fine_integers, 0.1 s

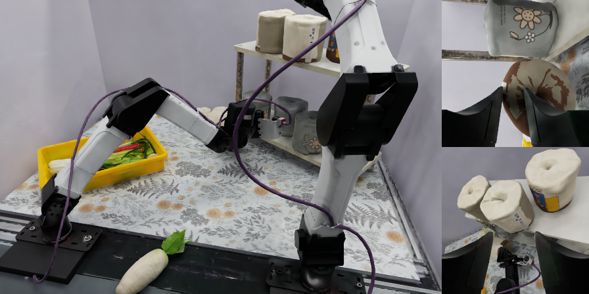R 374 -263 505, 96 -16 -21, -23 -89 -39, 62. L 487 -74 147, 99 -11 -11, -13 -12 -99, 32. Camera -446 -198 597, 84 18 -52, 21 -98 0
37374,-26250,50531,-22370,6638,-18645,6177,48725,-7402,14693,-13429,13124,-13181,3170

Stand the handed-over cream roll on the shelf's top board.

37374,-26266,50535,-22358,6636,-18656,6202,48388,-7479,16828,-13417,12687,-13472,0
